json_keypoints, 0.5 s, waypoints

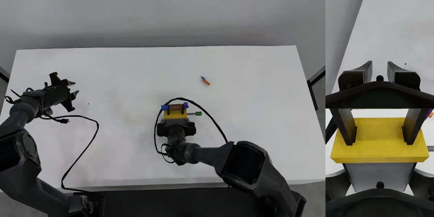R 317 3 66, 67 1 -74, 2 -100 1, 90. L 428 390 170, 61 -17 -77, -77 -37 -53, 26. Camera 20 38 954, 38 2 -93, -1 -100 -2
{"right": {"points": [236.3, 2.3, 154.4, 316.1, 57.8, 65.2, 318.0, -51.7, 66.0]}, "left": {"points": [354.6, 410.8, 262.8, 410.7, 381.9, 158.1, 445.6, 398.6, 182.2]}}

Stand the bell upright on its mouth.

{"right": {"points": [239.2, 3.2, 150.3, 323.4, 39.2, 65.3, 324.5, -30.0, 65.3]}, "left": {"points": [354.7, 410.8, 262.9, 411.1, 382.1, 158.5, 445.5, 398.5, 182.2]}}
